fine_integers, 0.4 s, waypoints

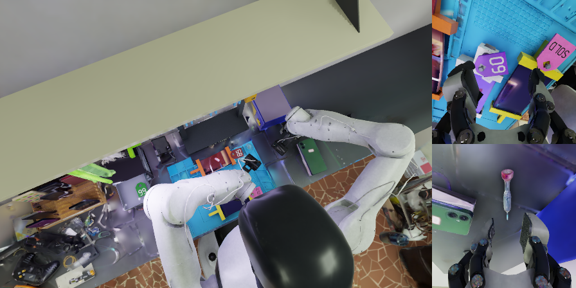R 386 -383 63, 5 -12 -99, 93 36 0, 40. L 273 -71 73, 10 -19 -98, -89 -45 0, 70. Camera 190 89 1228, 24 -11 -96, -41 -91 0
38568,-38265,6295,17220,24975,-1101,4027,27277,-7052,7277,25691,-15906,2732,6987

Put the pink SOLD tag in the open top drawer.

38551,-38237,6287,17222,24970,-1119,3961,20020,-11647,6967,21074,-20845,2559,6092
